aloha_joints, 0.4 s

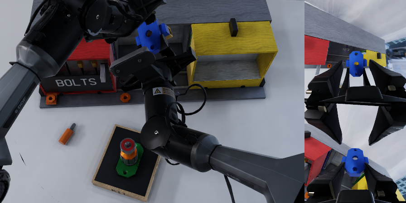R joints 57 111 -72 73 -53 -83, 419 20 221, 99 9 -13, 14 -85 51, 46. L joints -28 102 -103 -3 51 -44, 441 53 270, 60 -32 -74, 13 -87 48, 62. Camera -9 17 755, 48 0 -88, 1 -100 0
[-0.496, 1.783, -1.795, -0.061, 0.893, -0.768, 0.63, 0.994, 1.936, -1.250, 1.277, -0.921, -1.456, 0.47]

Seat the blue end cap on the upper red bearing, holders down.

[-0.496, 1.783, -1.794, -0.061, 0.893, -0.768, 0.63, 1.008, 1.925, -1.262, 1.270, -0.920, -1.459, 0.36]
